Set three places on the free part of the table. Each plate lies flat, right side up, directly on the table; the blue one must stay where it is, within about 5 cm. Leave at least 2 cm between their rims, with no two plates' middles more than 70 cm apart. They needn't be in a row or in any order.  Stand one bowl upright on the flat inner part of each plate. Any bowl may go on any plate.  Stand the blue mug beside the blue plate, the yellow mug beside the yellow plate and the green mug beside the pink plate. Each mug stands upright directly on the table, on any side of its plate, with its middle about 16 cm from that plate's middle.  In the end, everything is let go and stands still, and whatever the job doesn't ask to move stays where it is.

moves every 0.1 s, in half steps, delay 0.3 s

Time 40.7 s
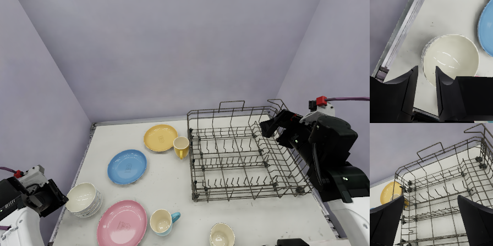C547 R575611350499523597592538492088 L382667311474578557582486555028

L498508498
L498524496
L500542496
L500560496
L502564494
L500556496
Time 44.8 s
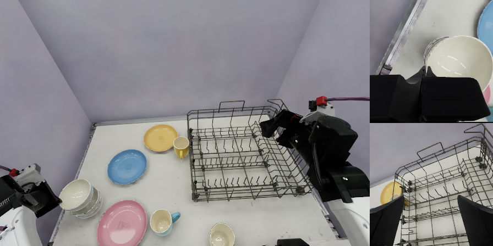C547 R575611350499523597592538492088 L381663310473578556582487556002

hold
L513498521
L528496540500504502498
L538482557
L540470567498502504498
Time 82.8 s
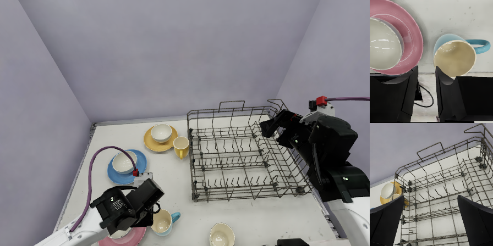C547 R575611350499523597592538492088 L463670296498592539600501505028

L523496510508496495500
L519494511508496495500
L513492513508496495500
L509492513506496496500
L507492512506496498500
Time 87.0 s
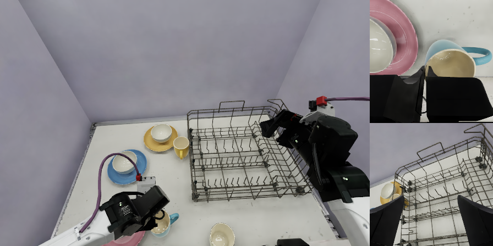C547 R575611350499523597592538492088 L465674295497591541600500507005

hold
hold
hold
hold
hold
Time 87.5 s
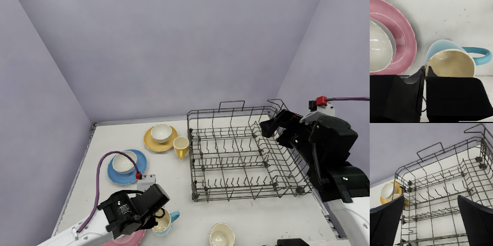C547 R575611350499523597592538492088 L466672296498591542600499507005

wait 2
L497498522
L493496540
L492488566
L491484586
L496482590502508502496
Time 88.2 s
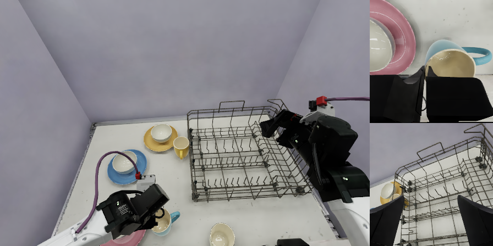C547 R575611350499523597592538492088 L466672296499591541600497508005

L494488592502512502496
L488492593502514502496
L482496593500514502496
L478500597500512502496
L478500597502514500496
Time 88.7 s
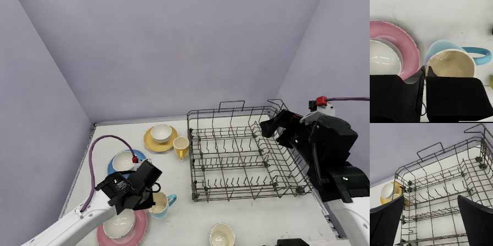C547 R575611350499523597592538492088 L463668311497591541599497512005

L478502597502514500496
L476502599502512500496
L478502599502512500496
L478504597504512500496
L478514589504512500496
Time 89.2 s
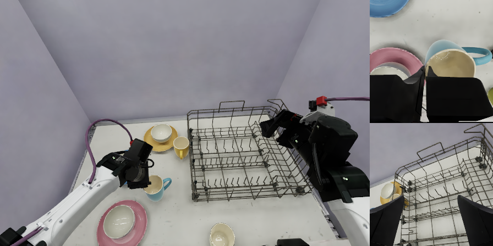C547 R575611350499523597592538492088 L457667327497592539599498512005

L479520579502512500496
L484522561502510500496
L491530546502510500496
L498534530504510498496
L502536524504508498496
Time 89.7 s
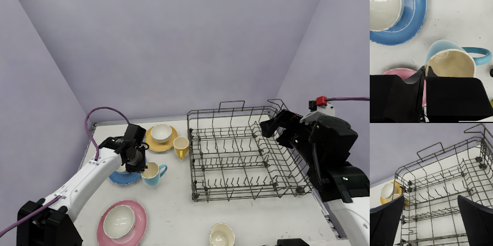C547 R575611350499523597592538492088 L451668343496592539599499511005

L501540520502506498496
L497544512
L496550504496506500496
L494550498494506502496
L496550496496506502496
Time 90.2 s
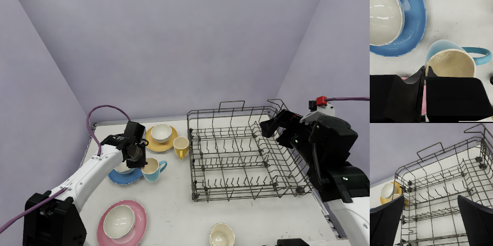C547 R575611350499523597592538492088 L451670348498591542600498509005

L496546498496504502496
L496546498
L498544498
L498542498
L498538498496504500496
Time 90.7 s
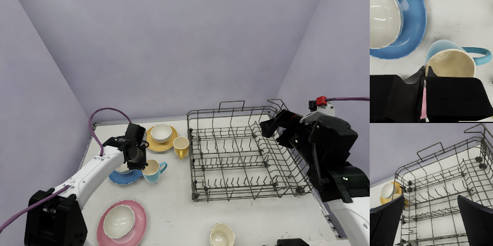C547 R575611350499523597592538492088 L451673348498591542600498509005

L498536496496504500496
L498534496496504500496
L496534496496504500496
L496532494494504502496
L496528494494504502496
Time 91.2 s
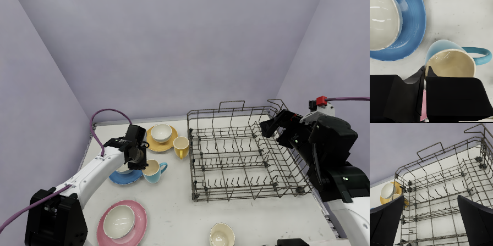C547 R575611350499523597592538492088 L451674349498590543600498509005

L498518498
L498508500
hold
hold
hold
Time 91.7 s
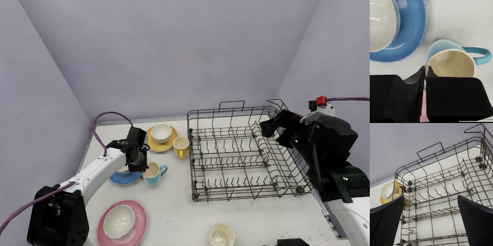C547 R575611350499523597592538492088 L451678348498592540600499507005

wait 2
L500498498500500500524
L500498498500500500524
L500498498500500500521
L498500496
L498500494
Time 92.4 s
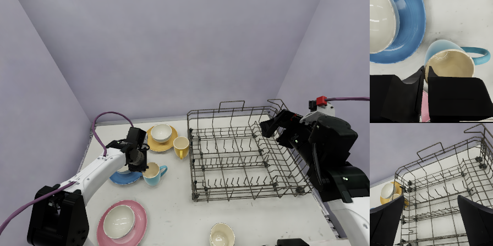C547 R575611350499523597592538492088 L451678348499591541600498507016

L498500494
L498500494
L498478494
L498454494
L503428490
L510400493
L532408474
L547428449
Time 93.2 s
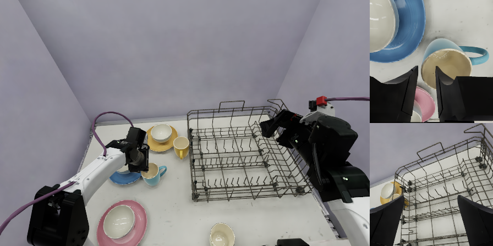C547 R575611350499523597592538492088 L451677348499592539600498506028

L554456435
L559472430
L556484433498492502500
L559490430498492502500
L544496441498492502500
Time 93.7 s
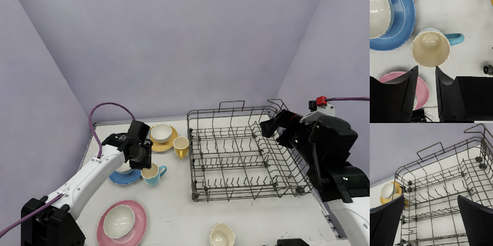C547 R575611350499523597592538492088 L458664343501591542600497504028

L540502438496490504500
L542504439496488506500
L551506429498490506500
L542504439498492506500
L538502440498490504500
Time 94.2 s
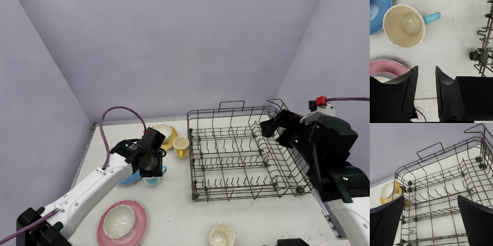C547 R575611350499523597592538492088 L470662333503591542600495503028

L536500442500488506500
L546500435500490506500
L540498442500492506500
L539498446500490506500
L539496450502488506500
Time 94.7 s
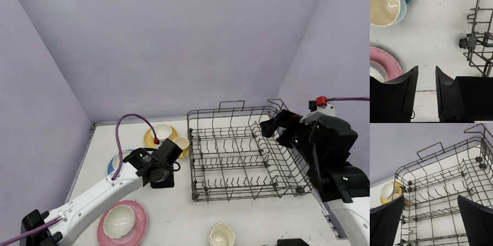C547 R575611350499523597592538492088 L480662323503591541600495504028

L552494445504488506500
L547494455504490504500
L547500457502490506500
L545506457502488506500
L555508449504490506500
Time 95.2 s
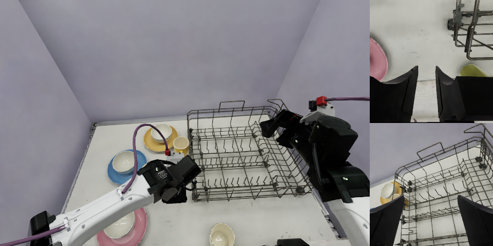C547 R575611350499523597592538492088 L492662310503591541600495502028

L547508457504492506500
L547510457504492506500
L547512459506490506500
L553516455506490506500
L545516459505492508500
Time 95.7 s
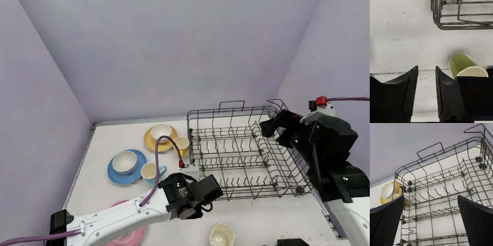C547 R575611350499523597592538492088 L503663299504592540600495502028

L536514464506492506500
L528510476506490506500
L525506478506492506500
L523506479506494506500
L519506483505494508500
